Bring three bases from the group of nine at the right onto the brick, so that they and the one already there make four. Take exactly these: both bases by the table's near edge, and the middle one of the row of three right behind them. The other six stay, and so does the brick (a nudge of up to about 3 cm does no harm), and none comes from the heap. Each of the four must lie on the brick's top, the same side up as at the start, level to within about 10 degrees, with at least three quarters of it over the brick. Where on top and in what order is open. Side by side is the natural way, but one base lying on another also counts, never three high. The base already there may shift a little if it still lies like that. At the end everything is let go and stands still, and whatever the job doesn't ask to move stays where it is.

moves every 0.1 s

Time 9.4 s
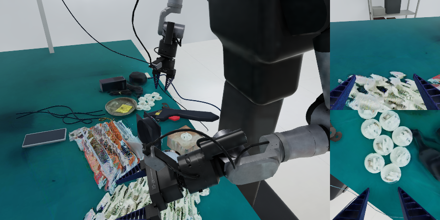C532 R489645531480592466414501552052e515513549 L470620346406529483482499598103e598581372

R478501491489481507500
R484503493492486505500
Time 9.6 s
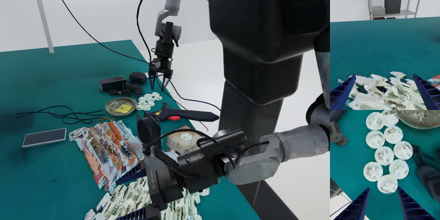C532 R485645528481588456408501540052e514516549 L470620346406529483482499598103e598581372

R489504498496492503500
R496503499499497501500
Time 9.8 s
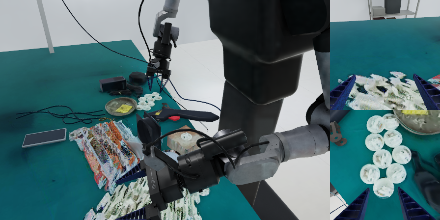C532 R483646528482586453407500536052e513518549 L470620346406529483482499598103e598581372

R498501500
hold
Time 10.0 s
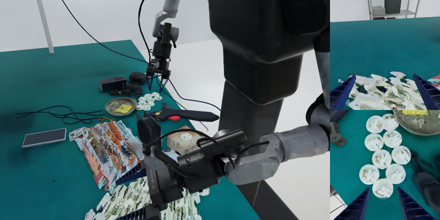C532 R483646528482586453406500535052e513518549 L470620346406529483482499598103e598581372

hold
hold
R501502500
